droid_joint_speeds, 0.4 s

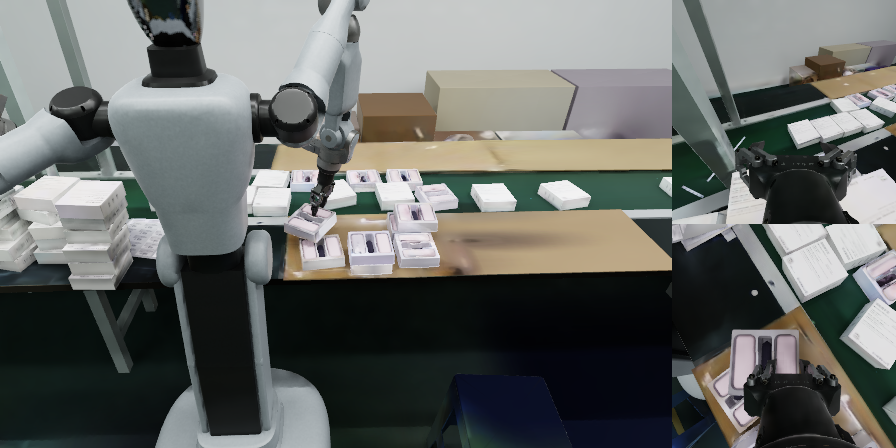R joints -114 -70 18 130 96 10 2, 288 -260 88, 15 20 -97, 85 -53 2, 42. L joints 142 -53 -114 -122 -52 34 52, 301 457 311, 75 -32 -58, -39 -92 -1, 102. Camera -903 -273 842, 83 -3 -56, -4 -100 0

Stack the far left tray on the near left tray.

[0.00, -0.04, -0.12, 0.05, -0.74, 0.09, 0.02, 1.00, 0.00, 0.00, 0.00, 0.00, 0.00, 0.00, 0.00, 0.00]
